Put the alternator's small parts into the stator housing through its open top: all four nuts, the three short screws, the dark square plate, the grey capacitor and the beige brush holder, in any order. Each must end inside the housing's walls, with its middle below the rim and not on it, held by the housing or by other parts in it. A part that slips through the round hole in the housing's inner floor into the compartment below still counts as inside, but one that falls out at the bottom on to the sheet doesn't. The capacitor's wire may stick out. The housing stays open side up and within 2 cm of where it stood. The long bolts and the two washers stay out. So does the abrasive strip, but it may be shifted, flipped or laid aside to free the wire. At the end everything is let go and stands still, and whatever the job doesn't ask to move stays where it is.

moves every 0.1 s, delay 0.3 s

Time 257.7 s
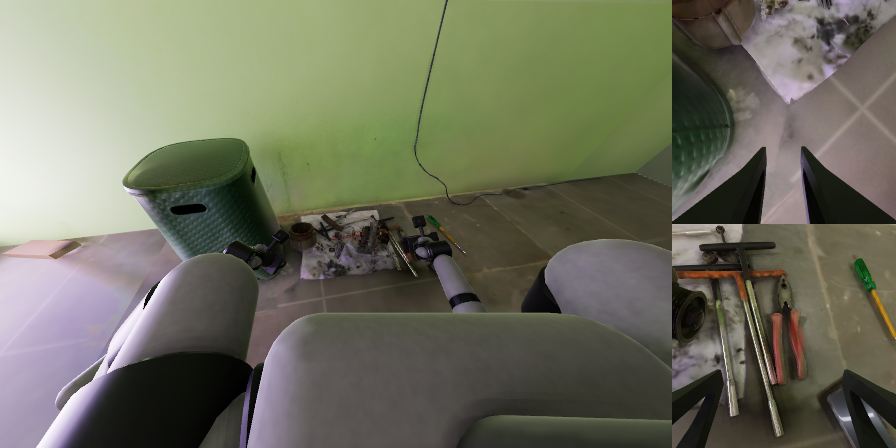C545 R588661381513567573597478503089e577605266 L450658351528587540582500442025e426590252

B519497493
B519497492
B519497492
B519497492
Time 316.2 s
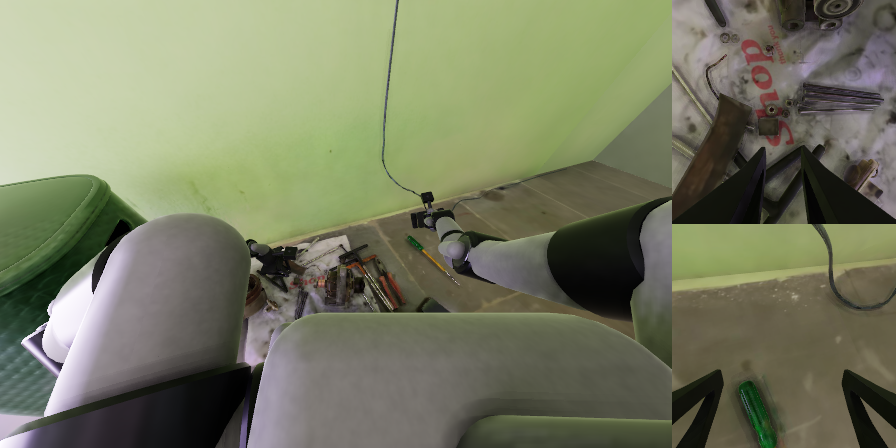C545 R601652413513567573598478503089e570576306 L459665347551586496494498400025e422574274

L526515502500500494500
L523516501
L520515502
L517513502
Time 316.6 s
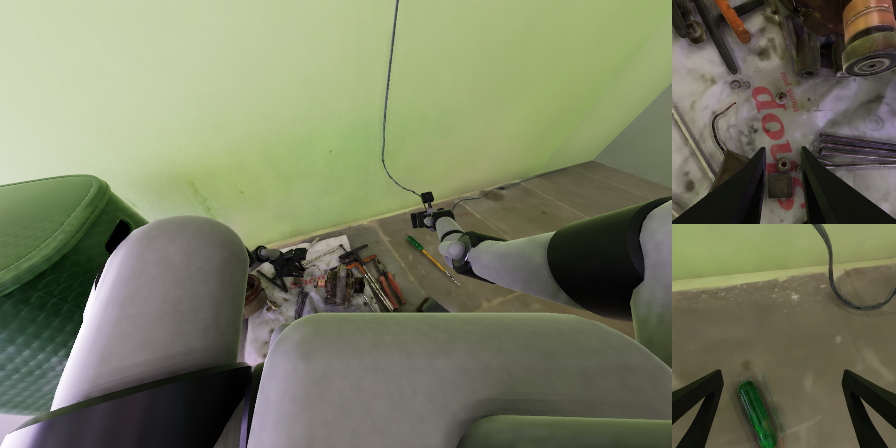C545 R601652413513567573598478503089e570576306 L470671350563578496495499400025e430583276

L513512501
L510509501
L508506500
L507506500
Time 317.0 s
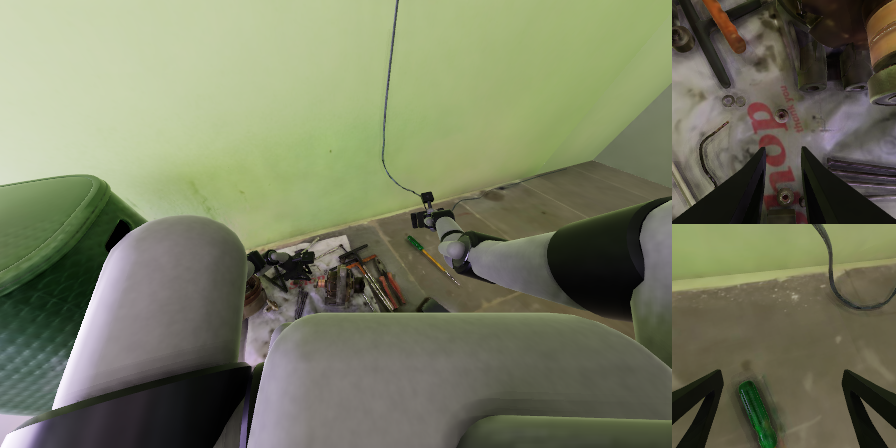C545 R601652413513567573598478503089e570576306 L476676350563578495495498400025e435586278

L506506500
L507506500
L507506500
L507507500
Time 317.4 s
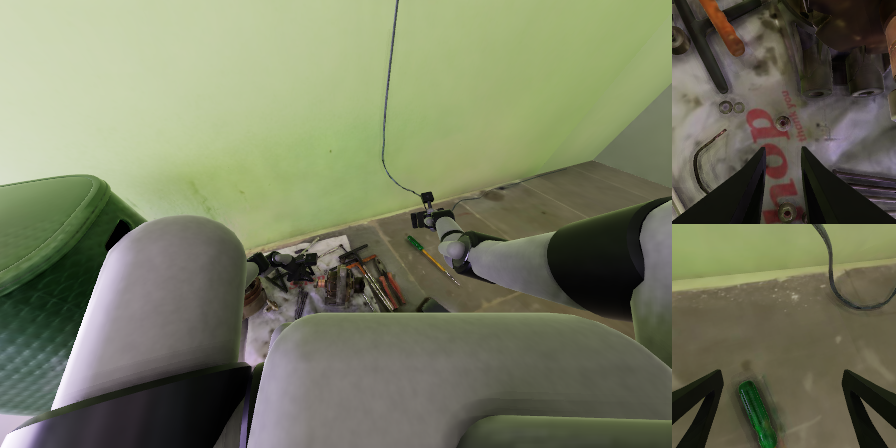C545 R601652413513567573598478503089e570576306 L478679350563578495495499400025e437588279

L506505499
L505502500
L503501500
L503501500
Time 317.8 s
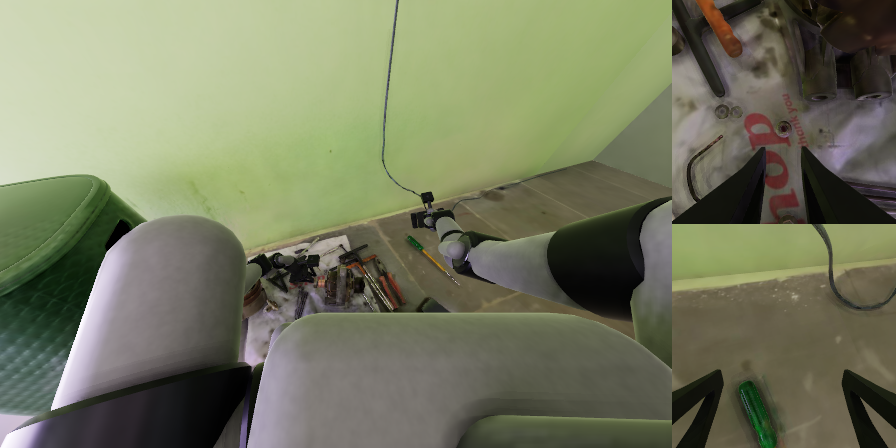C545 R601652413513567573598478503089e570576306 L479681350563578496495499400025e439589280

L502501500
L502501500
hold
hold
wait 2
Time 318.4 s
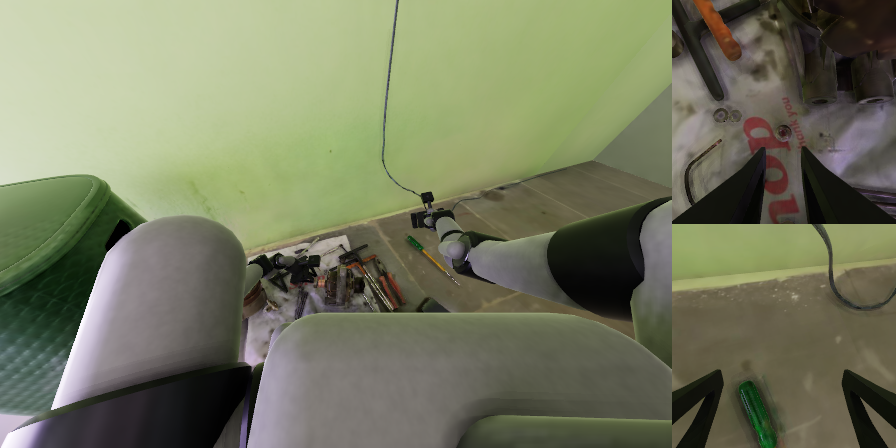C545 R601652413513567573598478503089e570576306 L480681350563577496494499400025e439589280

L504506501
L507511501
L507509501
L507505502501501499500
L505505502
L503504501
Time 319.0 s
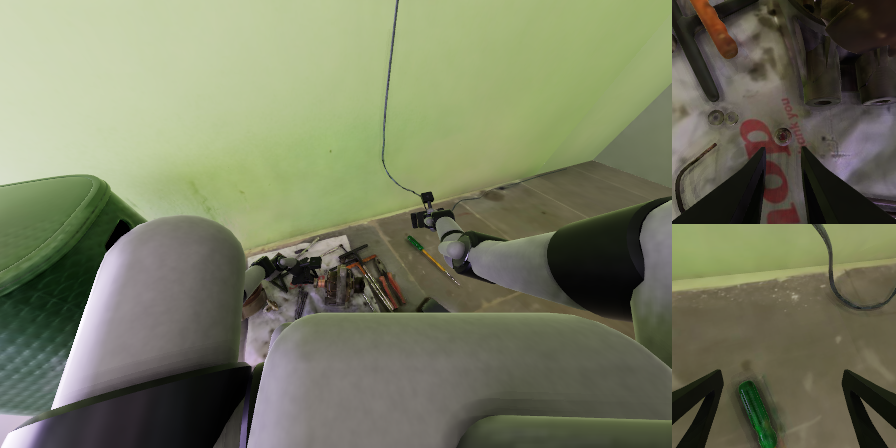C545 R601652413513567573598478503089e570576306 L482684349564577495494499400025e442591281

L504503502
L504504502
L504504501
L504503501
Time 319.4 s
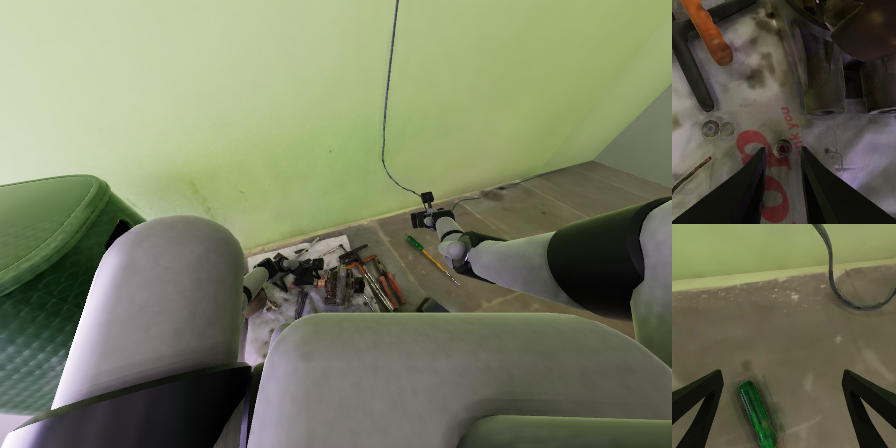C545 R601652413513567573598478503089e570576306 L484685350564577496494500400025e444592282

L503504501
L501504501
L501503501
L500502502
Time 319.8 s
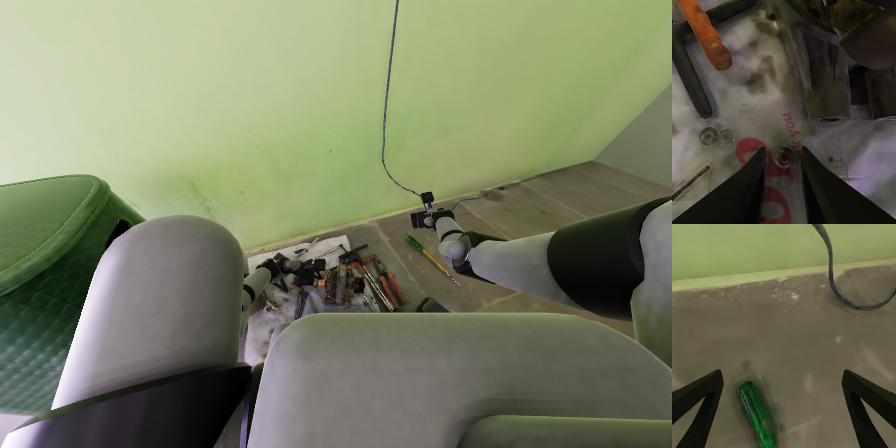C545 R601652413513567573598478503089e570576306 L485687350564577496494500400025e446592282

L500502502
L500502501
hold
hold
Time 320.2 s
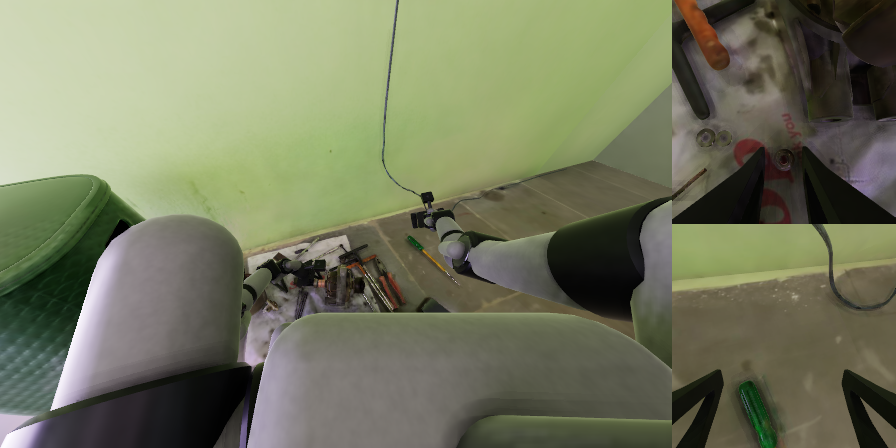C545 R601652413513567573598478503089e570576306 L485687350564576496493500400027e446592283

L500501502
L500501502
hold
L500501501500499500495
L500501501500499500495
L499501502500499501492
L499502500499499501492
L500501501500500500492
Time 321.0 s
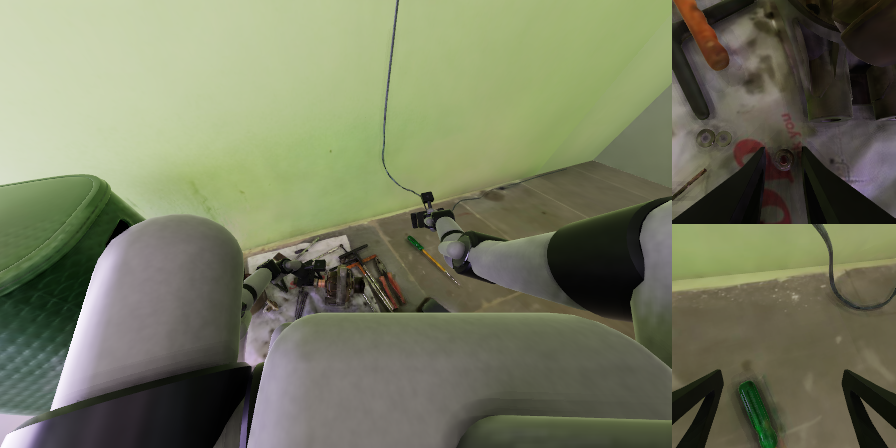C545 R601652413513567573598478503089e570576306 L485687350564576496493501400021e447592283

L500501500500500500494
L500501499500500500494
L500501500500500500495
L501501500500500500495
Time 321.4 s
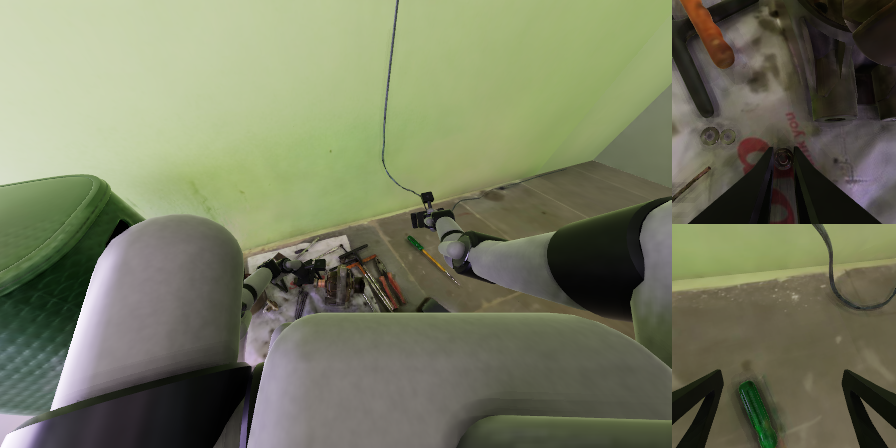C545 R601652413513567573598478503089e570576306 L485687350564577496494500400014e447592283

L500501499500500500506
hold
hold
L500502499
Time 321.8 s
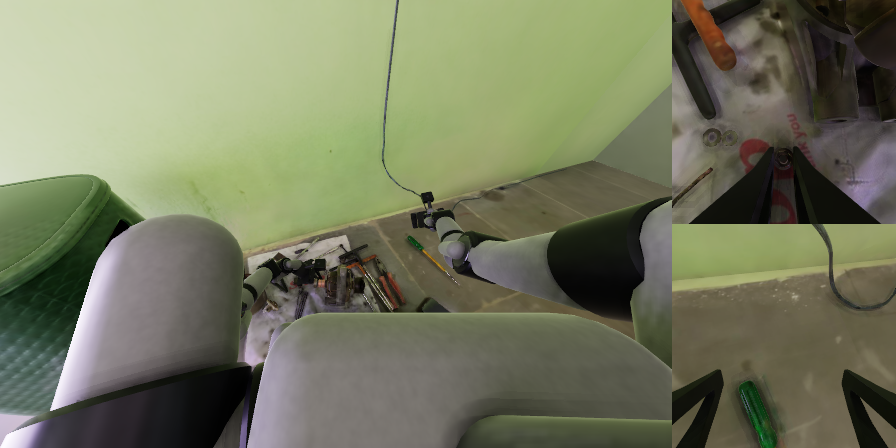C545 R601652413513567573598478503089e570576306 L485687351564577497494501400014e446592283

L500502499
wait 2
L498495500
L496489500
L479480499501500503500
L464475496501500507500
L457478493501499510500
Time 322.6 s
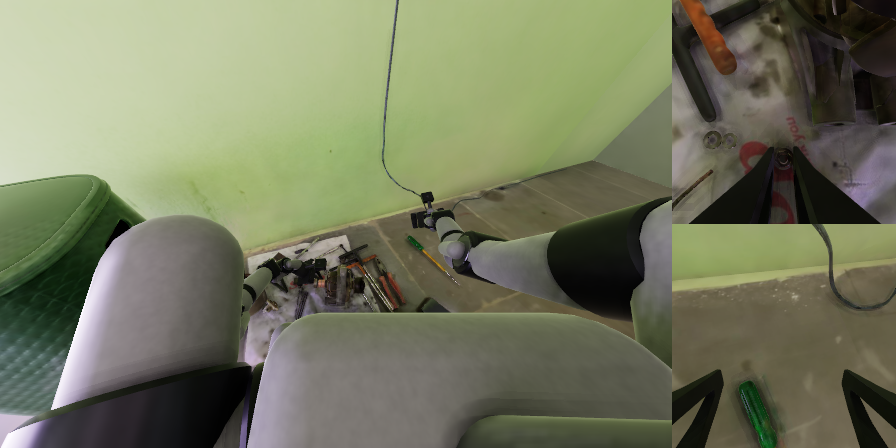C545 R601652413513567573598478503089e570576306 L486685351565576497494501400014e443591281

L459483493502498511500
L464485491502499511500
L477491492501500507500
L475490494502499507500
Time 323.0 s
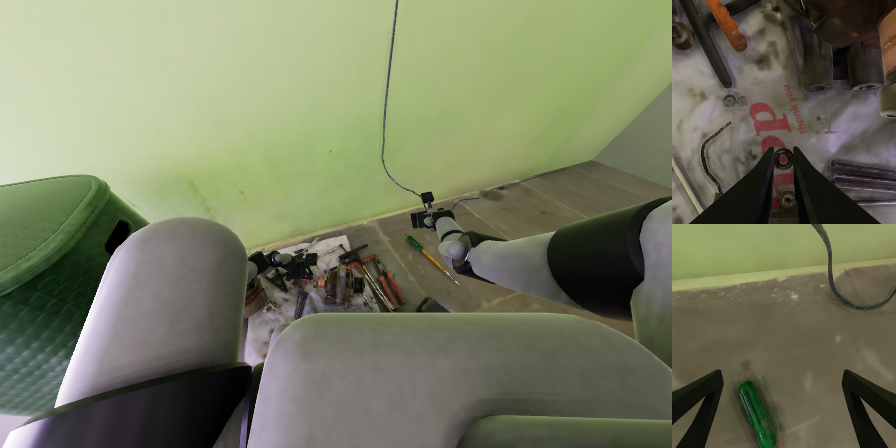C545 R601652413513567573598478503089e570576306 L472675349556583500496503400014e431584275

L471487494502499509500
L467483493503499511500
L473489497502499508500
L475489496502500507500
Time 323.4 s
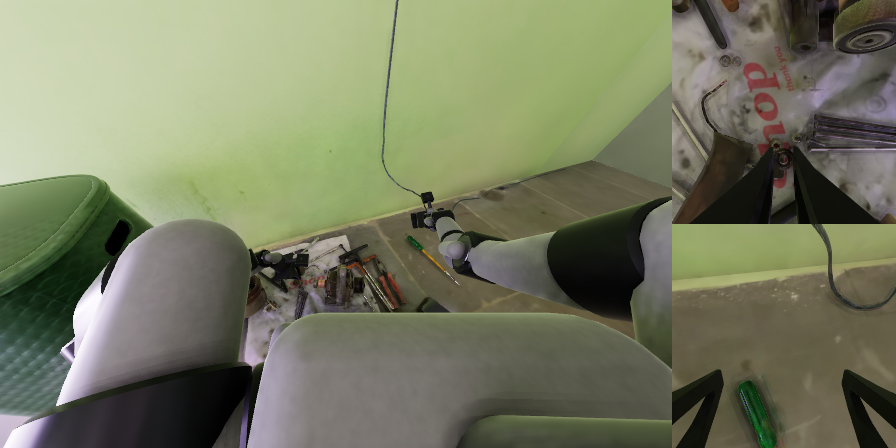C545 R601652413513567573598478503089e570576306 L463670346547588502496504400014e423576271

L472487495502499508500
L465484493502499510500
L473491496501499508500
L475491496502499506500
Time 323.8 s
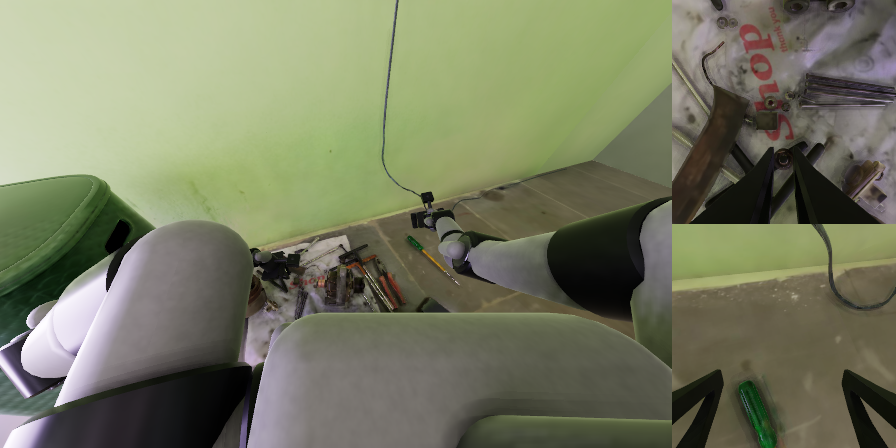C545 R601652413513567573598478503089e570576306 L453664344536593506497507400014e417568268

L473489495503500507500
L464487493502500509500
L472492495501499506500
L476492495501499505500
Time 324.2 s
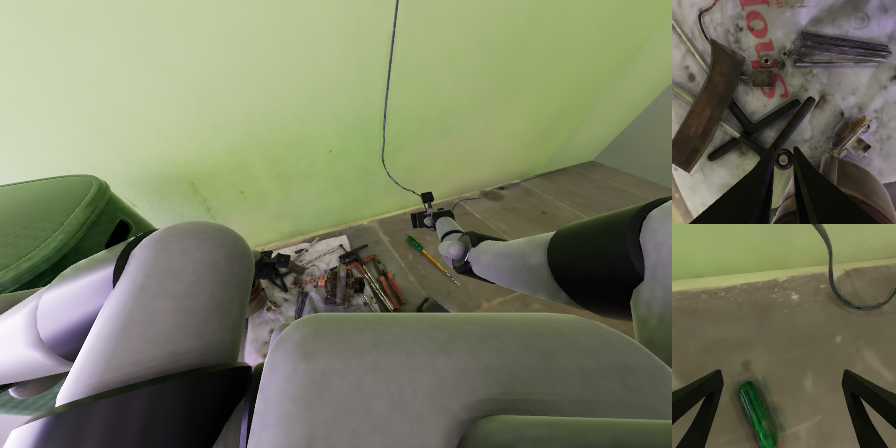C545 R601652413513567573598478503089e570576306 L442660342527596509497510401014e413560266

L472490495502500507500
L465488493502500509500
L473493495501499507500
L479507496501500505500
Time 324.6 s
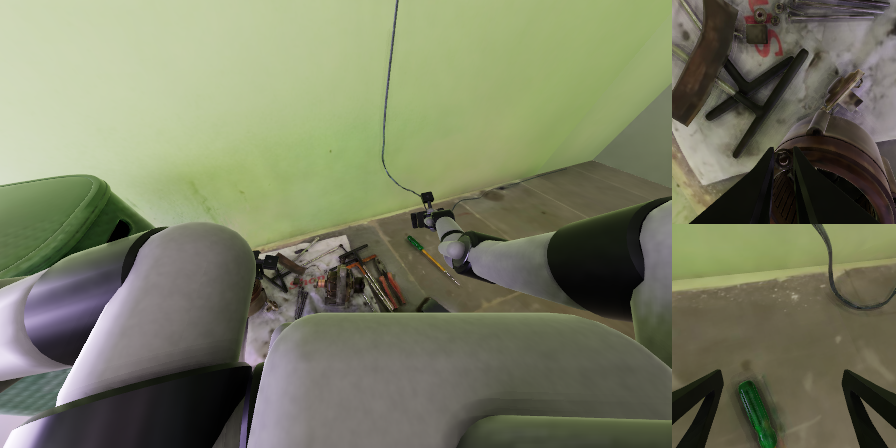C545 R601652413513567573598478503089e570576306 L431656339518598511498511401014e410552264

L479518497502500504500
L484516497
L495518498
L500518505
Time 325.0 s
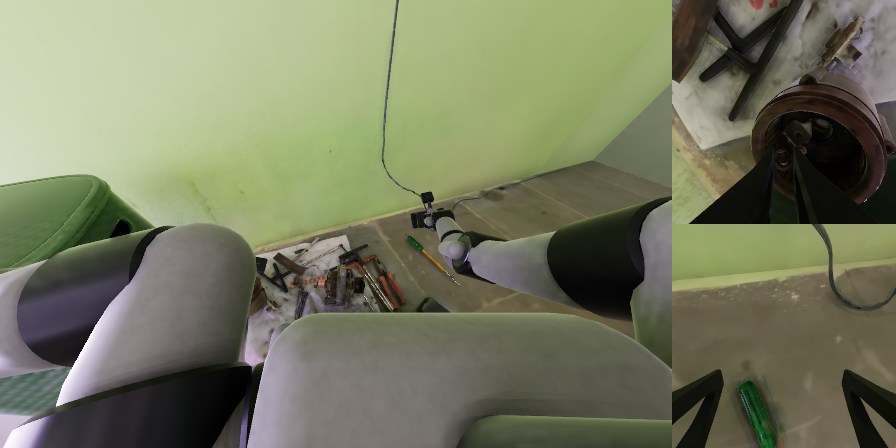C545 R601652413513567573598478503089e570576306 L419657336508599512498512401014e410549263

L498521503
L501518500
L501513503
L500509505
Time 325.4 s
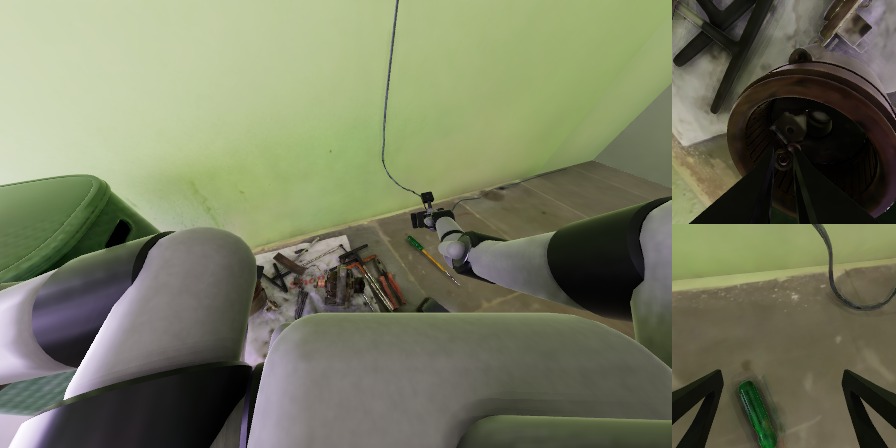C545 R601652413513567573598478503089e570576306 L416665335507599512499512401014e410554263

L499508505
L501508503
L500508503
L500507503
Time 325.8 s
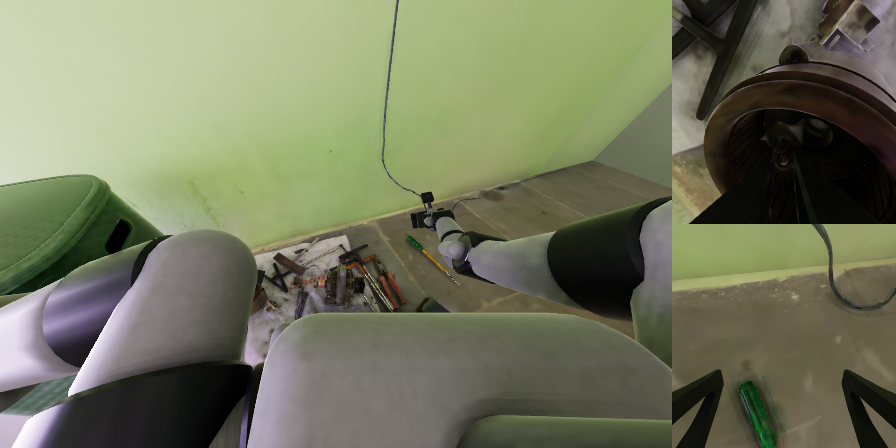C545 R601652413513567573598478503089e570576306 L416669335507599512499512401014e412559263

L500507503
L501504503
L501502503501501500514
L500500504501501500507
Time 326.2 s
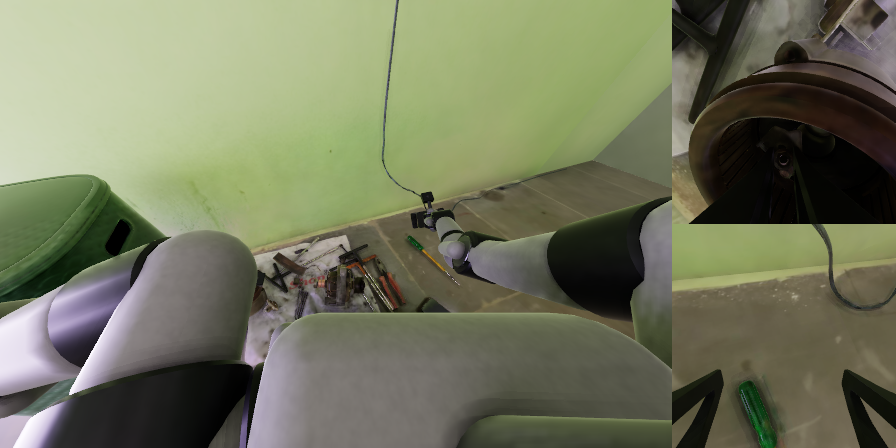C545 R601652413513567573598478503089e570576306 L415672335507599512499512401014e412561263

L500499504
L500499504
L500499504
L500500503
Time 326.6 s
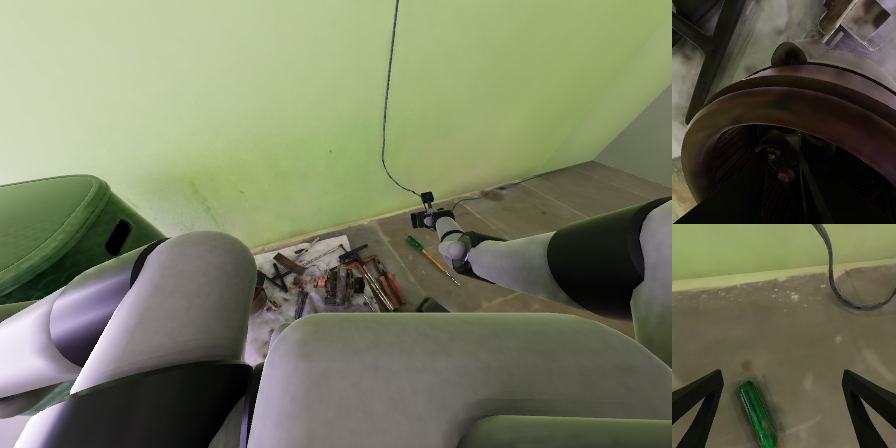C545 R601652413513567573598478503089e570576306 L415673335507599512499512401021e413562263

hold
hold
hold
hold
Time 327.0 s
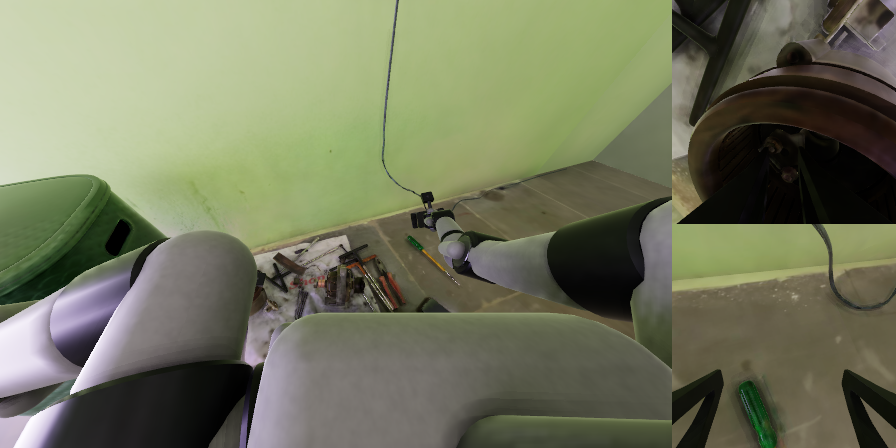C545 R601652413513567573598478503089e570576306 L416672335508599513498513401021e412561263

hold
L502488500
L504474500
L505460502
L502456501
L515468501498495500500
L525481502497491499500
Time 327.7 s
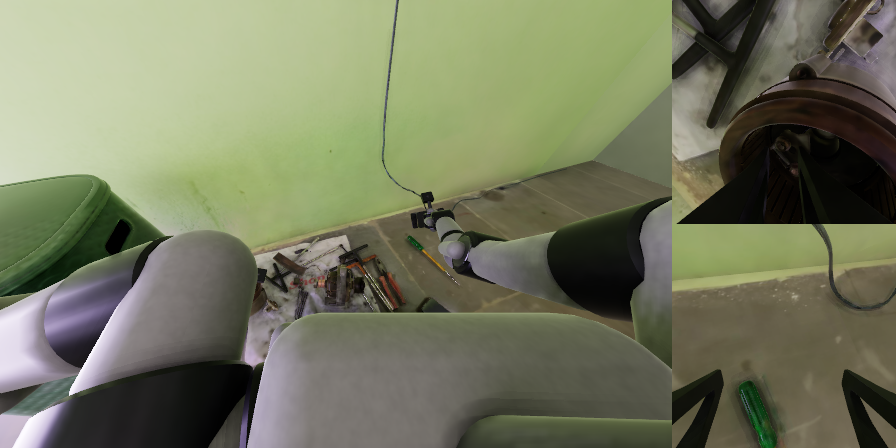C545 R601652413513567573598478503089e570576306 L418663337509599514497514401021e411556263

L528493500496492498500
L532501500496491497500
L534505502496489498500
L541507503496489497500
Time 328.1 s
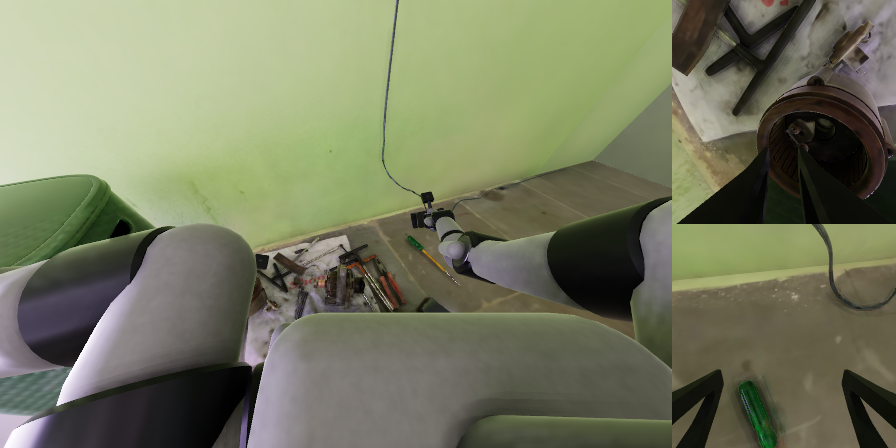C545 R601652413513567573598478503089e570576306 L426653338508599512505512401021e410549263

L530505501497494497500
L526509501498494497500
L527513502497492499500
L538517502497492497500
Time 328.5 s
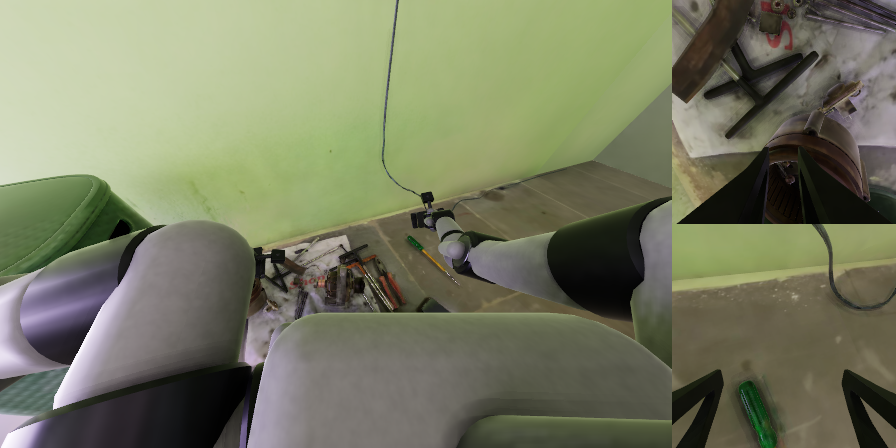C545 R601652413513567573598478503089e570576306 L439655340510599510519508402021e412556265

L528512499498495497500
L521514500498495499500
L522520500497494500500
L534525501497494498500
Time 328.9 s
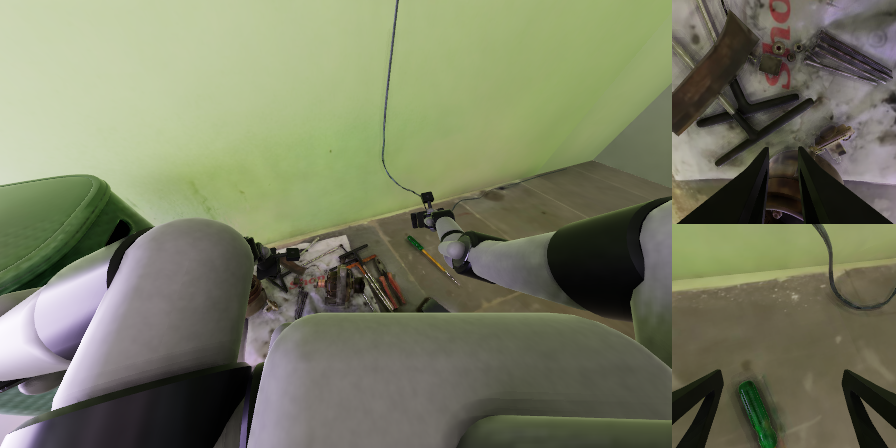C545 R601652413513567573598478503089e570576306 L450658342513599509528505404021e416565268

L526516500497496498500
L520517500498496499500
L519521500498495500500
L523522500498496499500
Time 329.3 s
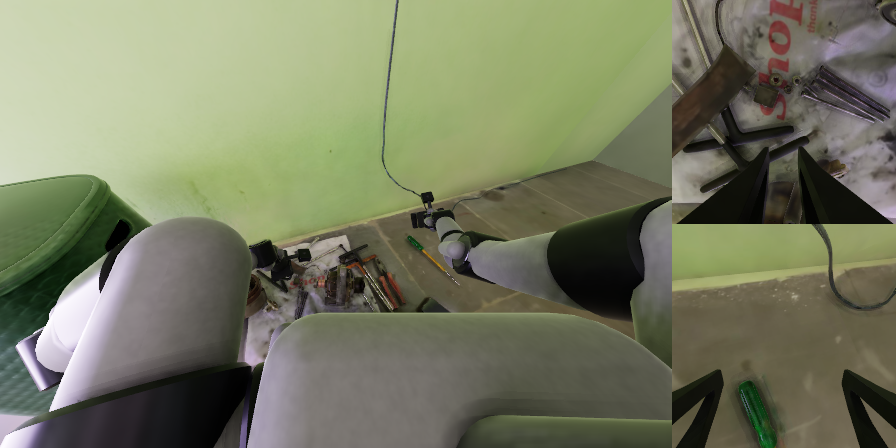C545 R601652413513567573598478503089e570576306 L459665344513599508535502406021e421574271

L522516498498498498500
L509516498
L503517498
L501517497
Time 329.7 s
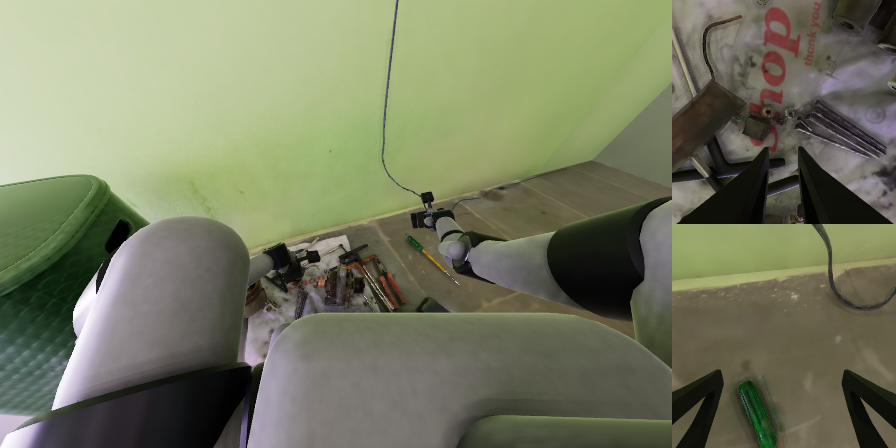C545 R601652413513567573598478503089e570576306 L466671345514599506539500408021e427580273

L504512497
L505509499
L503510499
L502510498
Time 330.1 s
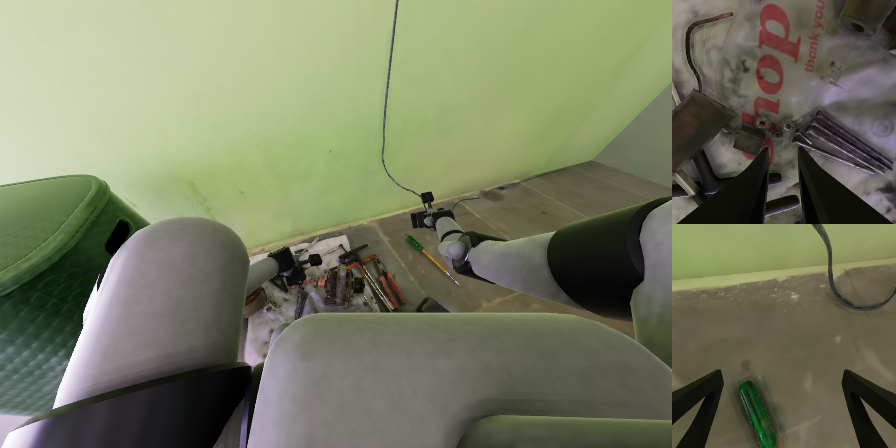C545 R601652413513567573598478503089e570576306 L465677345513599505541500409021e430583274

L503510498
L503510499
L502507499
L502504498
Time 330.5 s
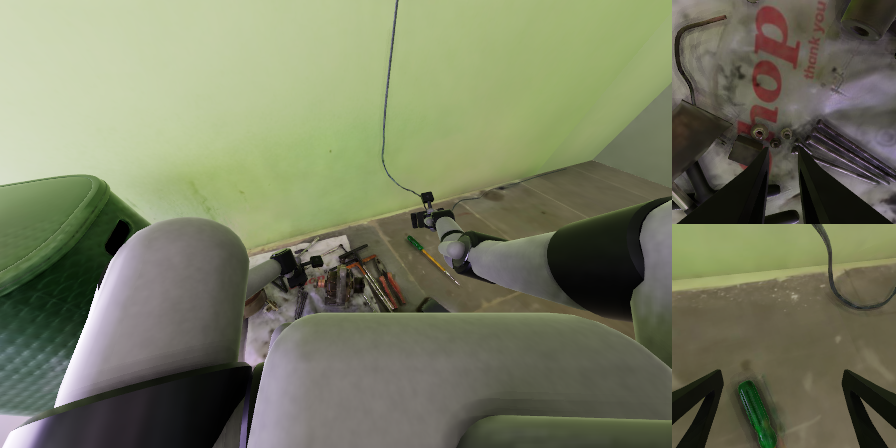C545 R601652413513567573598478503089e570576306 L466680345513599505540500408021e431585274

L501503498
L501502498
L501502498
hold
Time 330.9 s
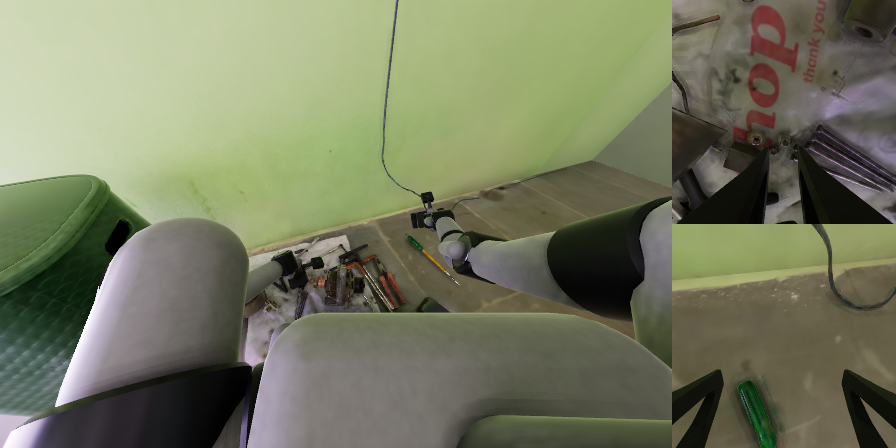C545 R601652413513567573598478503089e570576306 L466681345513599505540500408021e432586274

hold
L501506500
L502510500
L504511500
L504507500
L503506501
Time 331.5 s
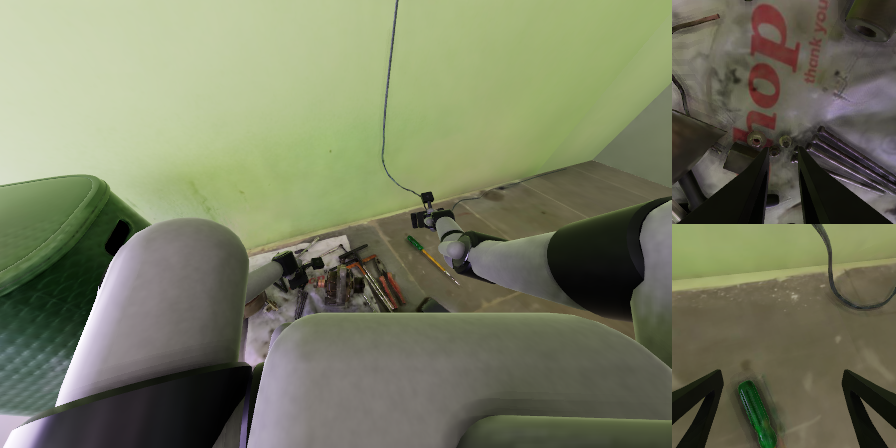C545 R601652413513567573598478503089e570576306 L467683344513599505540500408021e433586274

L502507501
L501506500
L501506500
L501507501
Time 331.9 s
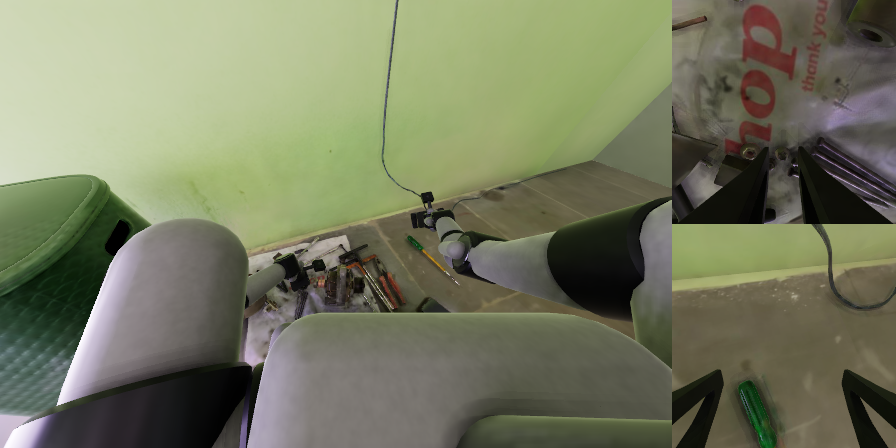C545 R601652413513567573598478503089e570576306 L468686344513599505540499408021e435588275

L501505501
L501502502
L500500502
L499500502
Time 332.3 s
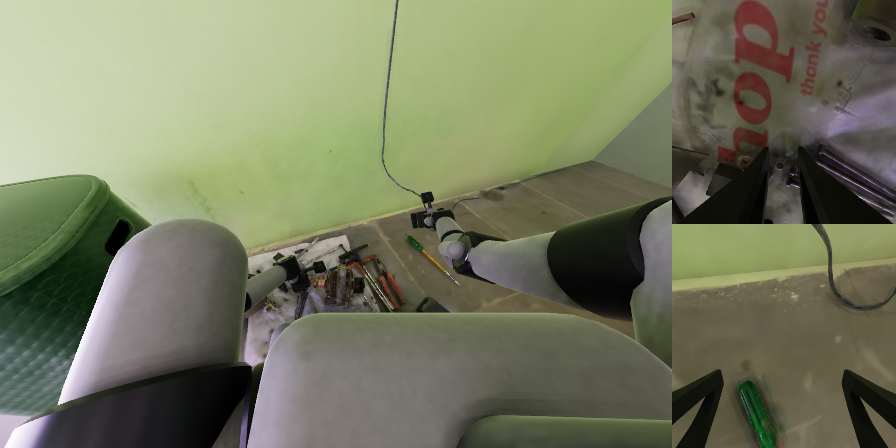C545 R601652413513567573598478503089e570576306 L468688344513599505540499408021e436589275

L499500502
L499500502
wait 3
L498501501
L497502502
L495502500
L495502498
L497502499
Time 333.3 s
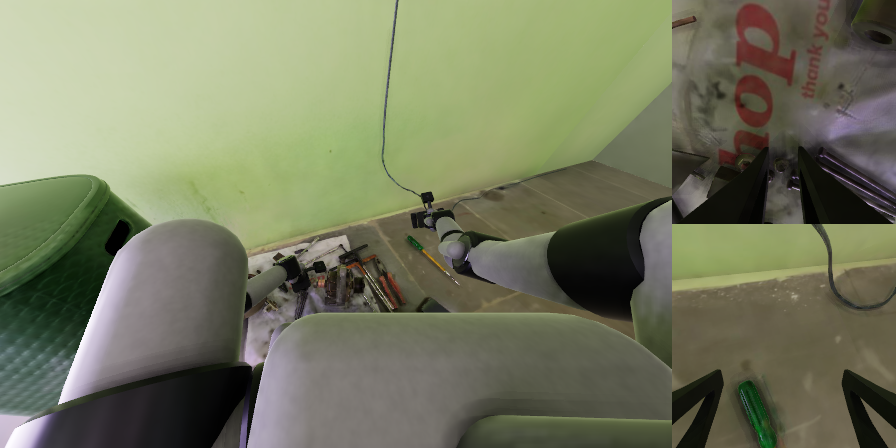C545 R601652413513567573598478503089e570576306 L468688344513599505540499408021e436589275

L497503498
L498503498
L498504498
L498503498
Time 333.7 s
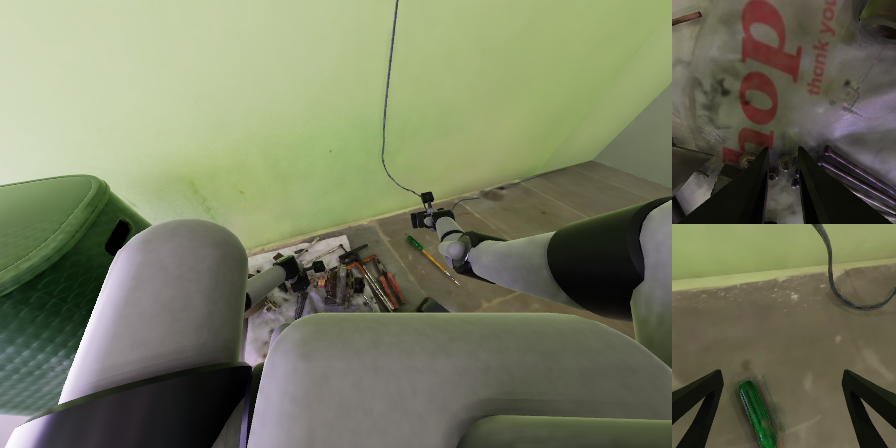C545 R601652413513567573598478503089e570576306 L467688345514599506540500408021e436589275

L499503498
L498502498
L499502498
L499503498
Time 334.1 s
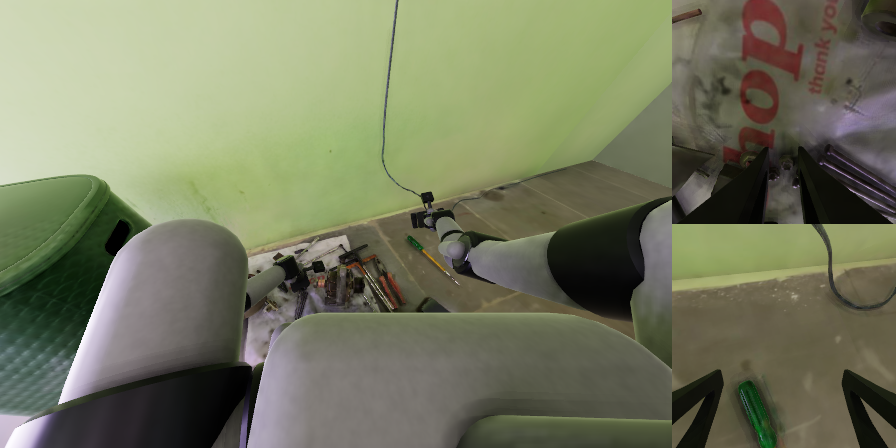C545 R601652413513567573598478503089e570576306 L467688345513599506540500408021e436589275

L499503498
L499502498
L499502498
L499502498
L498500497
L497501497
L496503497
L498503497
L500503497
L500502498
L499502498
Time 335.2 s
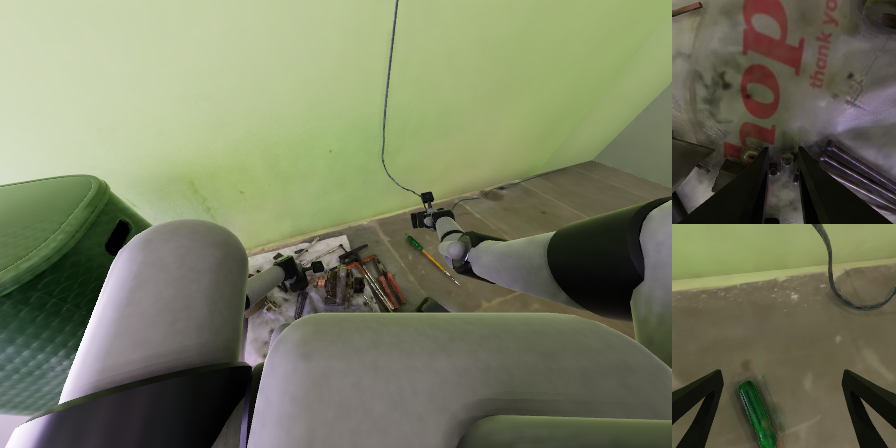C545 R601652413513567573598478503089e570576306 L466688344513599506540500408021e435589275

L499502498
L499502498
L499502498
L499502498
L499502498500499501495
L499502498500499501495
L499503498499499500494
L499502499500499500494
L498502499500499501495
L497502500500499501495
L497502500
